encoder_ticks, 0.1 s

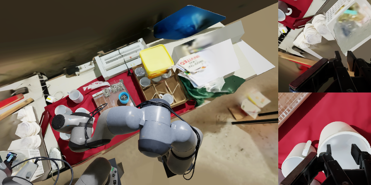R joints 38 22 25 -111 -14 131 11, 303 283 133, 2 -3 -100, -86 51 -3, 43. L joints 37 -68 13 -151 16 114 -8, 184 526 458, 33 38 -86, -77 64 -1, 20. Camera 61 -20 1200, 33 -11 -94, -31 -95 0
2480,2302,2329,784,1884,3533,2172,43,2464,1279,2198,331,2228,3350,1958,20

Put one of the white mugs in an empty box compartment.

2414,2143,2331,648,1992,3542,2161,82,2464,1279,2198,331,2228,3350,1958,20
